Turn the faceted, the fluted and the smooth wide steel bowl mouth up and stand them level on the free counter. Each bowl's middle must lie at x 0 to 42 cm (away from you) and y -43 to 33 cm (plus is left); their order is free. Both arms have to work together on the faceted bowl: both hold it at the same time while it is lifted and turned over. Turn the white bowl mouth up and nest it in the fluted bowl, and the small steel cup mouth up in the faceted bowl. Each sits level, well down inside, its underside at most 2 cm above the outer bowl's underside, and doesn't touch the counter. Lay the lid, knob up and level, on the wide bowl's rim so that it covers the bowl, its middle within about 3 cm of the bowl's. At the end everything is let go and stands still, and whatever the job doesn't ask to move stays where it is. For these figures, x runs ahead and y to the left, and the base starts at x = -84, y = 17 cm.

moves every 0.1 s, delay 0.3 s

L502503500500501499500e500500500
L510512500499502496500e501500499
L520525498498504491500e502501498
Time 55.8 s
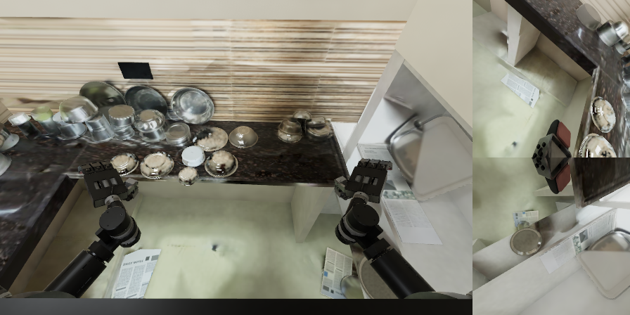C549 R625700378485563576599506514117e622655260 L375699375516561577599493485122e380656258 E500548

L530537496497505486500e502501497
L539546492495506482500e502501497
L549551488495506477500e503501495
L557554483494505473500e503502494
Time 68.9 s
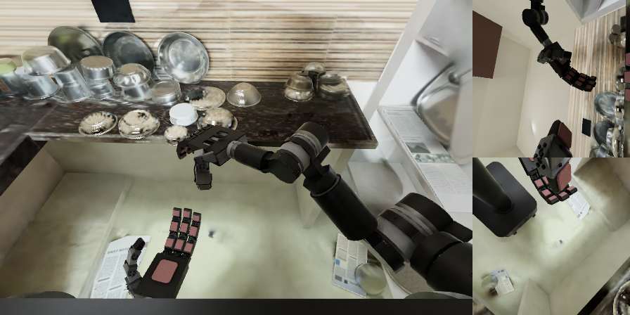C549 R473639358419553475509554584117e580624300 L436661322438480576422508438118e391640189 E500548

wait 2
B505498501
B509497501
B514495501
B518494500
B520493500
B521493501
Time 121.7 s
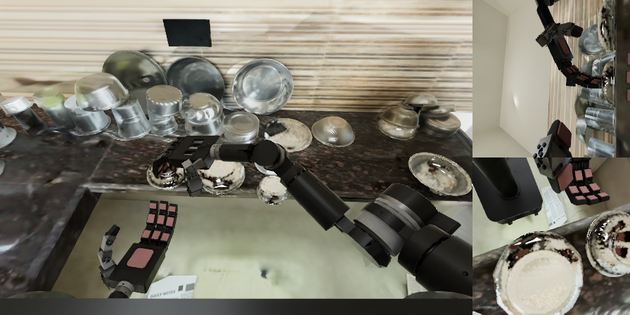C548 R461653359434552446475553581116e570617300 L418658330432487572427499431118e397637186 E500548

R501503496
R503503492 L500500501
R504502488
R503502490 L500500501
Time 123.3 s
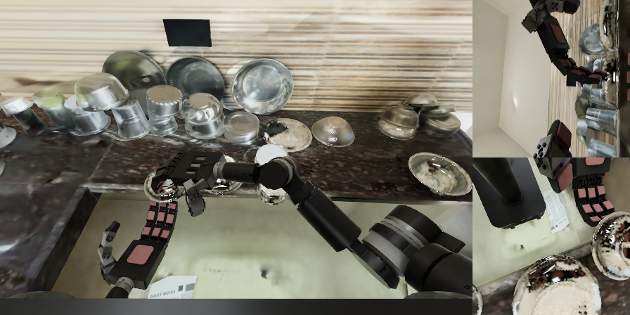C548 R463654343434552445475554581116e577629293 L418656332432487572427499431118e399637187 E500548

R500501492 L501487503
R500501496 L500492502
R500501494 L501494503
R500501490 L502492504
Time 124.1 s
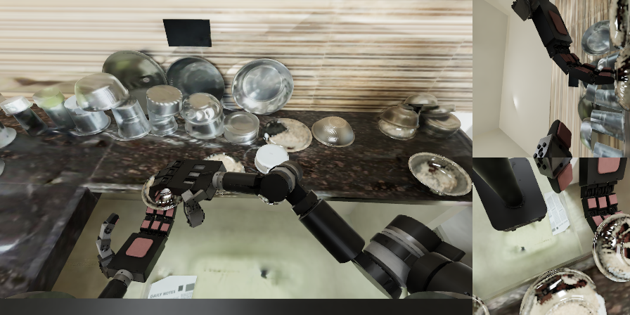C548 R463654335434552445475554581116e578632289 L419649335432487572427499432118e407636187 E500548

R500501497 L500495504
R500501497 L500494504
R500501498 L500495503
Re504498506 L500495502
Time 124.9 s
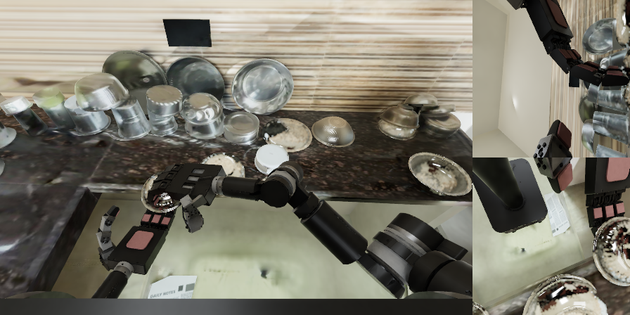C548 R463654332434552445475554581116e580633290 L420645338432487572427499432118e412635190 E500548

R500498499 L500495500
R500496499 L500493499
R500494499 L500491499
R500493499 L500491499
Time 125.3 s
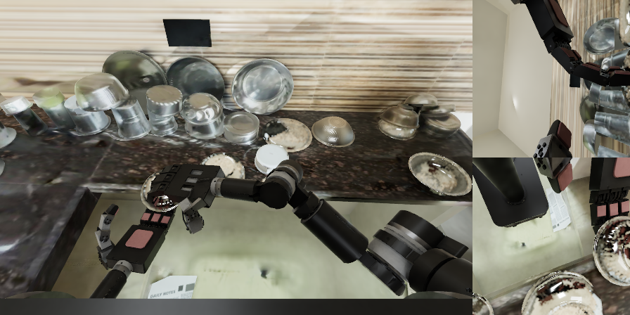C548 R464654332437556447475550583116e581632291 L420643339432487572427499432118e414635189 E500548

R501492499 L500491499e499500499
R501490498 L500488498e500499498
R500488498 L500486498
R500487498 L499486498
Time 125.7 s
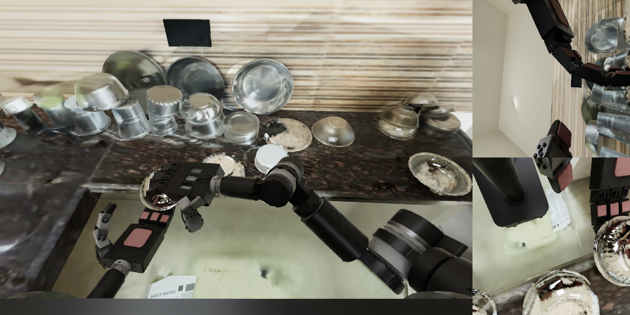C548 R464652332437556447475550583116e580631291 L420640338432487572427499431118e416633189 E500548

R500492499 L499491499
R500492499 L500490499
R500488498 L500487499
R500486498 L499486498
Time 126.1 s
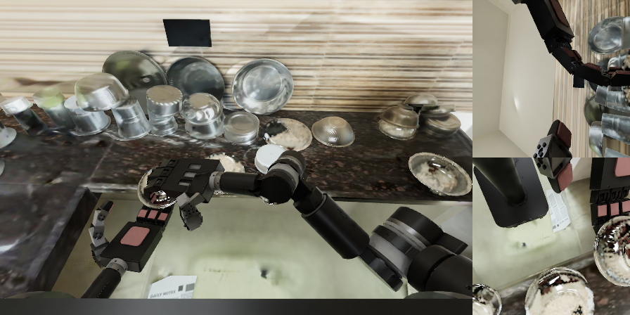C548 R464647331437556447475550583116e579630292 L420635337432487572427499432118e417632188 E500548

R500492499 L499491499e498500499
R500493499 L499491499e497501499
R500490499 L500487498
R500493499 L500492499
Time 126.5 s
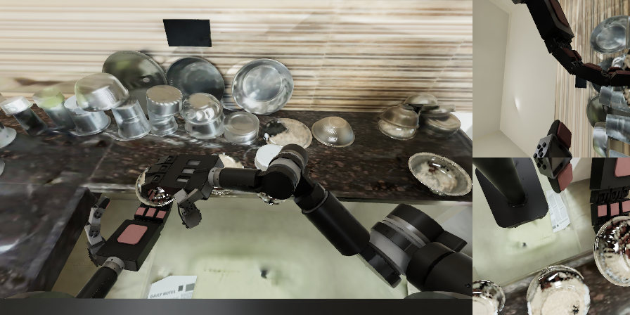C548 R464642330437557447475550583116e578628294 L420630337432487572427499432118e420630187 E500548

L500498500
hold
hold
B501496500
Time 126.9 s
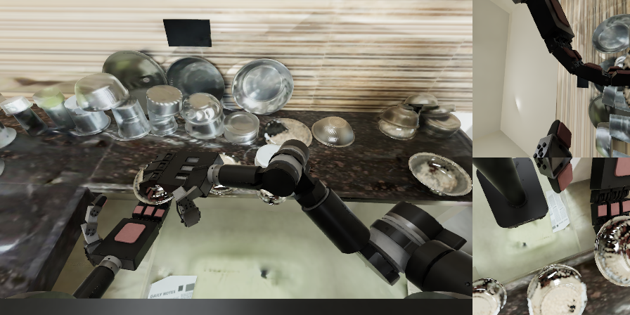C548 R464639330437557447475550583116e578627294 L420627336432487572427499432118e420630187 E500548

B501491500
B500486500
B500482500
B499480500
B499479500
B499479500
B498479500
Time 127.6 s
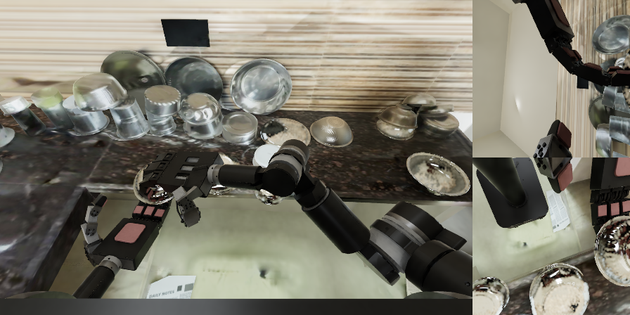C548 R466642327437557447475550583116e580630292 L422630333432487572427499431118e423633184 E500548

B498479500
B497479500
B497479500
B497479500
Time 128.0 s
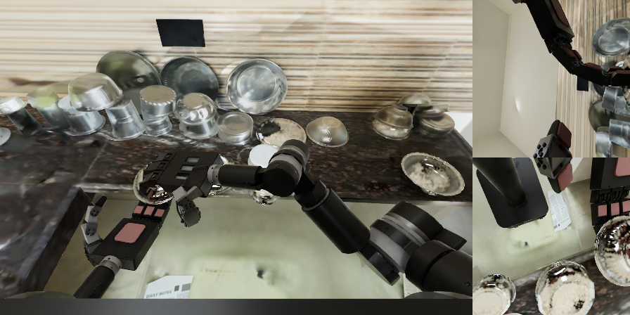C548 R464640327438557446474550583116e578628293 L420628332431487571428499430118e422631183 E500548

B497479500
B496479500
B496479500
B496479500
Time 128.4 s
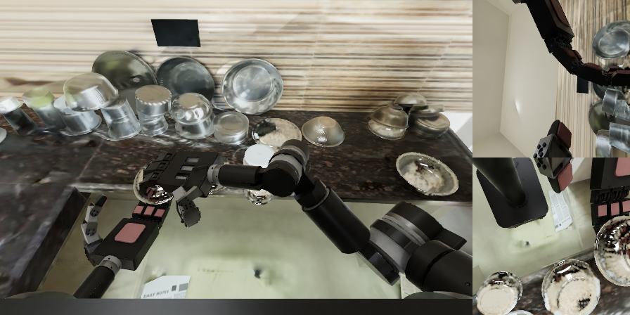C548 R469640324437557447474550583116e583628289 L425628329432487572428499431118e426631180 E500548

B496479500
B497478500
B497478500
B497478500
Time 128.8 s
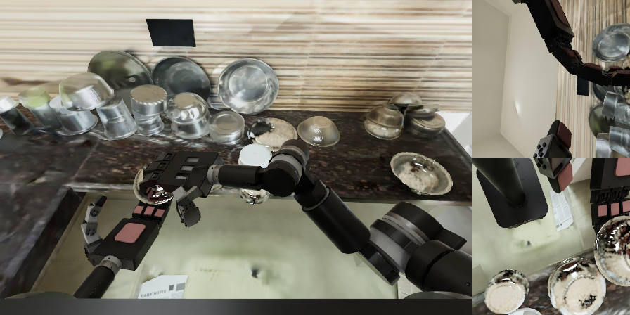C549 R464641324436557448476550583116e577630288 L420629331433487573426499432118e418633182 E500548

B497479500
B496479500
B496479500
B496479500
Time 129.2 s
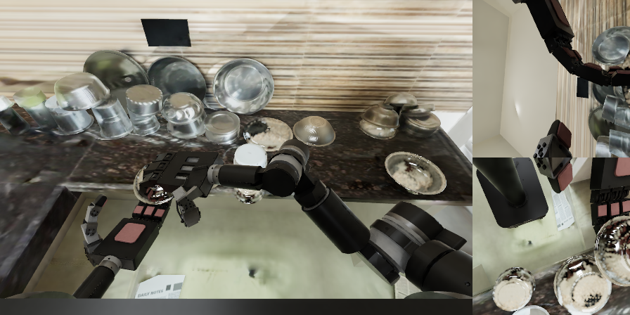C548 R463641327437557447475550583116e577629292 L419629333432487572427499431118e420632184 E500548

B496479500
B497479500
B497479500
B497479500
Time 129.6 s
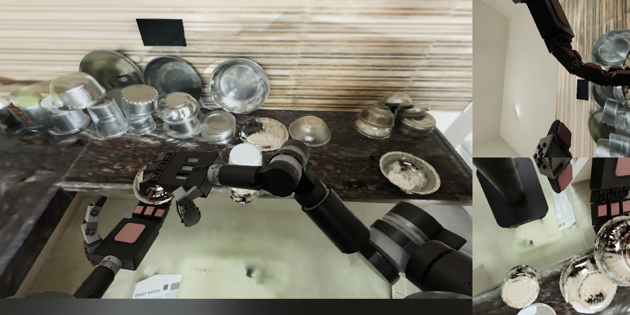C548 R466640325437557447475550583116e580628290 L422628331432487572427499431118e423631182 E500548

B497479500
B496479500
B497483500
B497488500
